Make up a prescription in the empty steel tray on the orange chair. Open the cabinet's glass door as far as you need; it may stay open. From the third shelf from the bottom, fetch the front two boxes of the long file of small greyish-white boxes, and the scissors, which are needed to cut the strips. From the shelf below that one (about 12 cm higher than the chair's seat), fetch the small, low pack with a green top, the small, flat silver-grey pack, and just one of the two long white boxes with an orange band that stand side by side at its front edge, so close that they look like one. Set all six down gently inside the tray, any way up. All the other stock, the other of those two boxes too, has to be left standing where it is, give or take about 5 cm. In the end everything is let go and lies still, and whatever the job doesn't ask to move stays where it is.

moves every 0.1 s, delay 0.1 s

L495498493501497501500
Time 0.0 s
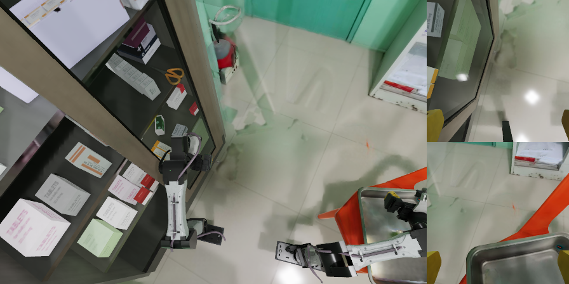C567 R644744287521555581597500475094 L454742331513588546597497476094

L491496486502495501500
L488481473509493501500
L486466463516491501500
L482451454525488501500
L479446450530485501500
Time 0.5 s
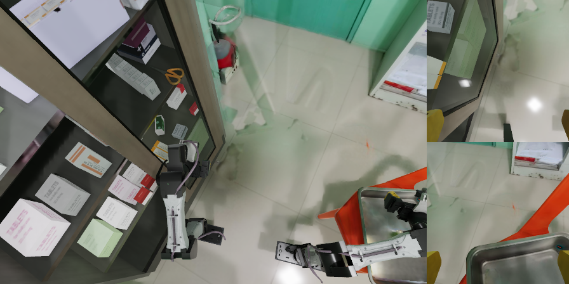C567 R644744287521555581597500475094 L452737322510583555598500481094

L478440447535482502500
L478435446538480502500
L475433449539477503500
L473431453539473503500
L471430467536472504500
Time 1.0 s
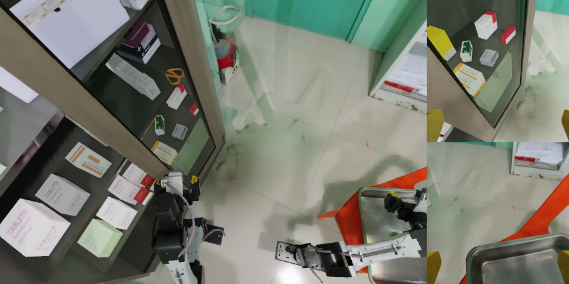C567 R644744287521555581597500475094 L443711300490543589599508508094

L472430478534473505500
L467440496526476503500
L464452507519478501500
L466467515512483499500
L466479520507486498500
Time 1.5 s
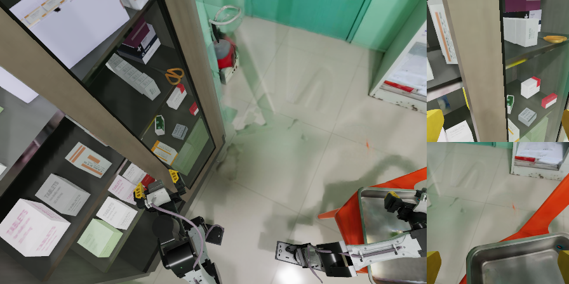C567 R644744287521555581597500475094 L429685298455502589589503545094

L476489516503491498500
L484493509502494499500
L492494503502497499500
L495494499503498500500
L498494499
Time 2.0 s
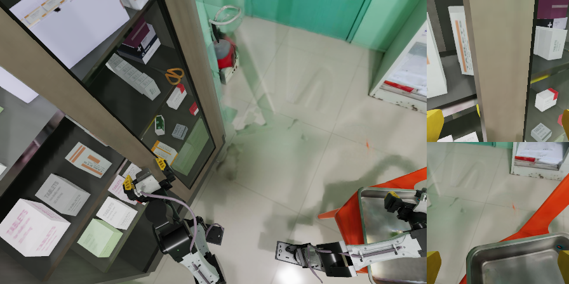C567 R644744287521555581597500475094 L422684302446503584584501554094

L502495501
L504496502502503500500
L503496502
L502496502
L502496501
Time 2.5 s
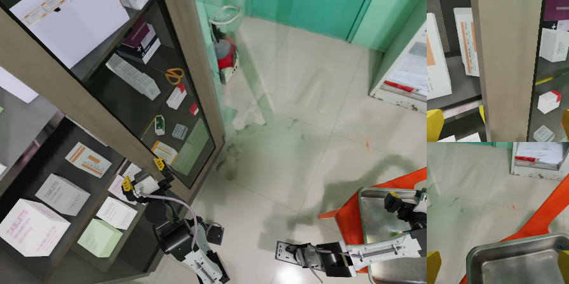C567 R644744287521555581597500475094 L422683302447502584585501553094

L502497501
L502497501
L502497501
L502496501
L502496501
L502496501
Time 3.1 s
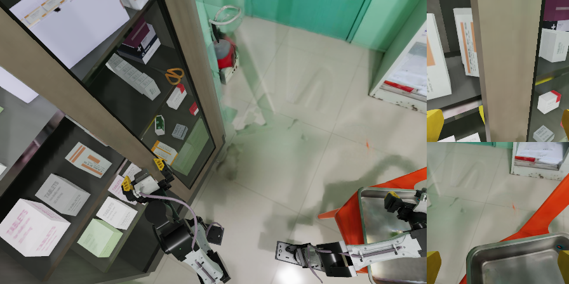C567 R644744287521555581597500475094 L422683302447502585585501553094

L502496501
L501498511501504499500
L499500521501508499500
L495500529501510499500
L494502534500511498500
L495501534500513498500
L495500531500512498500
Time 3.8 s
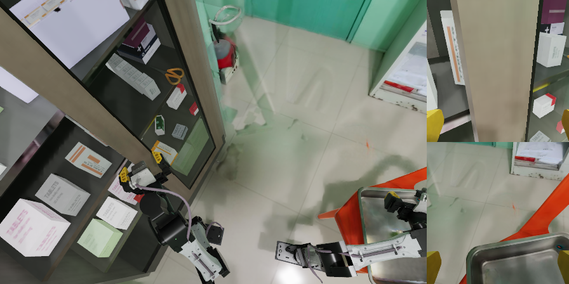C567 R644744287521555581597500475094 L419683311453501589589500547094

L494501528500511498500
L493502526500511498500
L503501511500506499500
L516500497500502499500
L528493483502500501500
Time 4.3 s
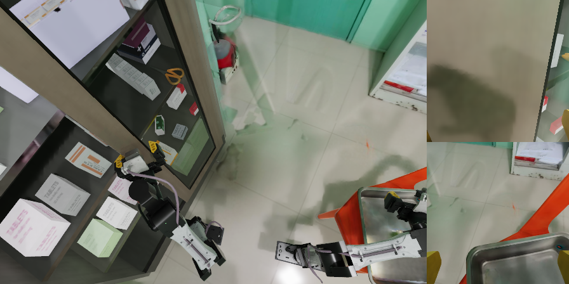C567 R644744287521555581597500475094 L416685320461504592592499539094

L530487475504498502500
L538486471505504502500
L544486469505510502500
L546486469505516501500
L545484467506519501500
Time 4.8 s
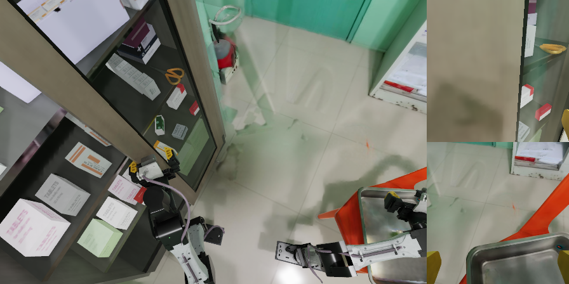C567 R644744287521555581597500475094 L432686313470506595596500530094

L545484468506523500500
L550484469506528500500
L560484468507537500500
L566483466507545500500
L561484469507545499500
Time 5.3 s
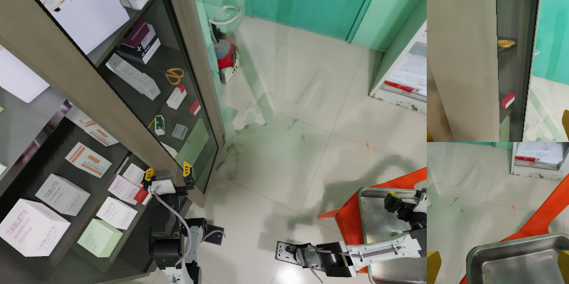C567 R644744287521555581597500475094 L447685304499505600600499501094

L552485473506540499500
L548492482504535499500
L553496488502536499500
L560496491502536499500
L566496494501536499500
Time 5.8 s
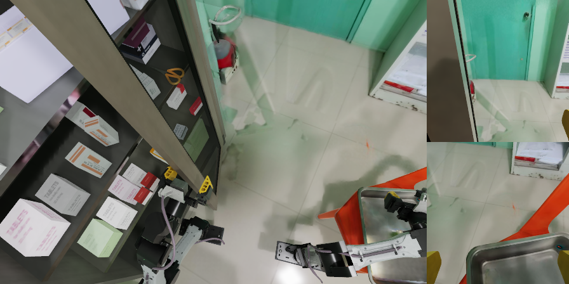C567 R644744287521555581597500475094 L467683298548500588588499452094

L574499498501534500500
L579501504500530501500
L578509512499523502500
L576517515498519503500
L574522516498516504500
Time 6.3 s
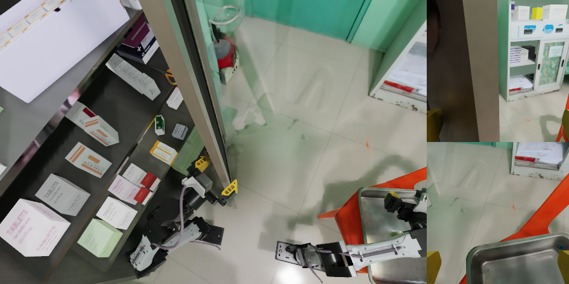C567 R644744287521555581597500475094 L491680299574494567567498426094

L574525517497514505500
L573528520496511506500
L572530523496509506500
L567521525498507504500
L561512527499506502500
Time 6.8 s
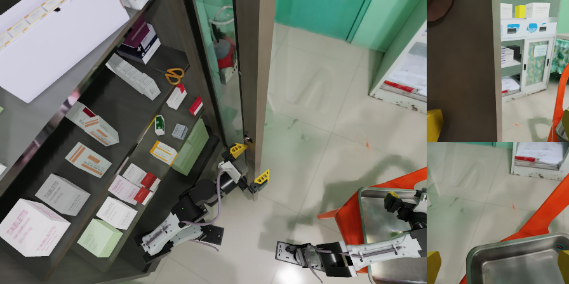C567 R644744287521555581597500475094 L518685310581495559559499419094

L556511531499504502500
L551507535500502500500
L548508537500501500500
L546512540499501501500
L541507543500500500500
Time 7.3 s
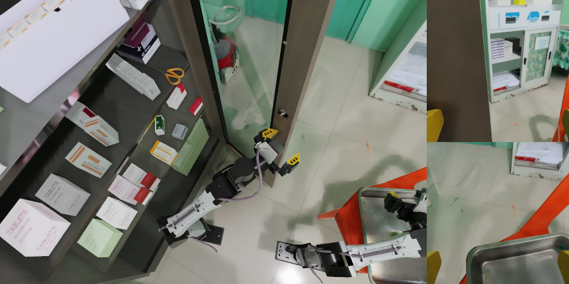C567 R644744287521555581597500475094 L540694324581501559559499419094

L538503545501499499500
L532502543501499499500
L528504540500499500500
L519502530
L511497522
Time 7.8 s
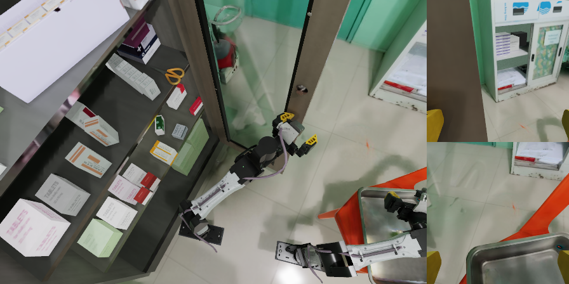C567 R644744287521555581597500475094 L557702343579506561562500421094

L504490511502501498500
L499482504503502497500
L497479500503502496500
L497482500503502497500
L497484501503501497500
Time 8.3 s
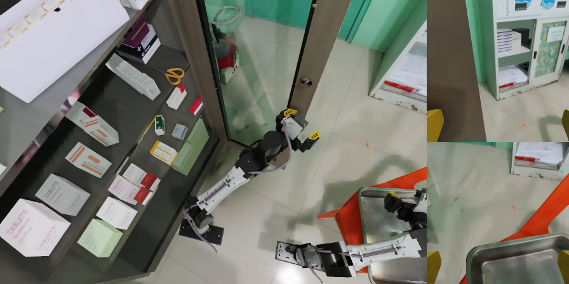C567 R644744287521555581597500475094 L558703345579506561561500421094

L497484501503501497500
L497485501502501497500
L497485501502501497500
L497484501502501497500
L497484501503501497500
L497484501503501497500
L497485501502501497500
L497485501502501497500
L497485501502501497500
L483483507502494498492
L470481513501487499492
L448476521501477499500
L428466525502470498500
L409453525504464496500
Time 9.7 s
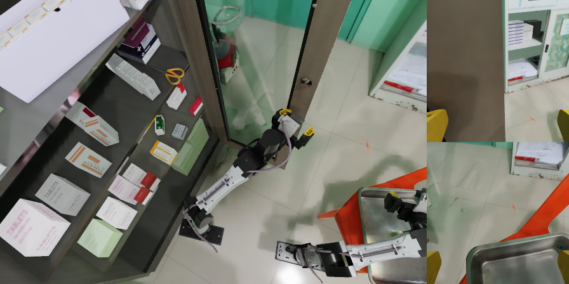C567 R644744287521555581597500475094 L552706350571513569570501428087

L399446522506461494500
L396447519507460494500
L397454517507459495500
L398462515506459496500
L398467513505459496500
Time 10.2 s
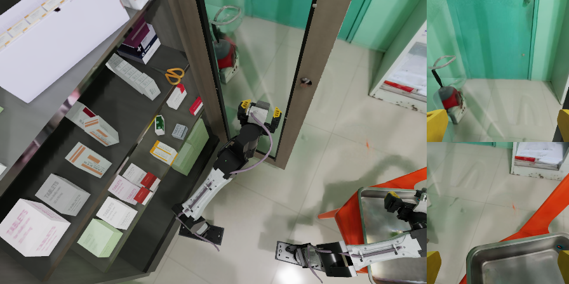C567 R644744287521555581597500475094 L518694361532509594595504468087

L398470510505458497500
L399471507505458497500
L400472501506457497500
L400474498506457497500
L403481496504457498500
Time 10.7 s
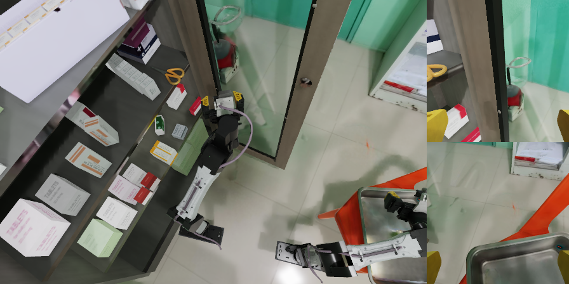C567 R644744287521555581597500475094 L477685367475505597597504525087

L407486496503458499500
L415493497503460500500
L421496497502463500500
L434497500502471500500
L446497503502479500500
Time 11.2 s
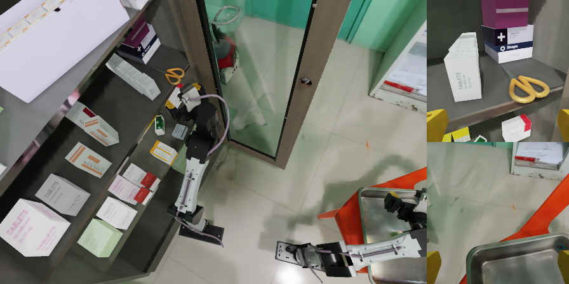C567 R644744287521555581597500475094 L446683369435502576576503565087

L463499505501488500500
L476499507501493500500
L487497505502497500500
L494496502
L497495500
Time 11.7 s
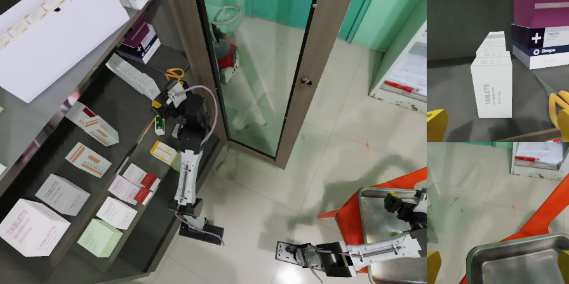C567 R644744287521555581597500475094 L434684371424502565565503576087

L497496500
L497497500
L497497500
L497497500
L497497500
L497497500
L497497500
L497497500
L497497500
L498497500
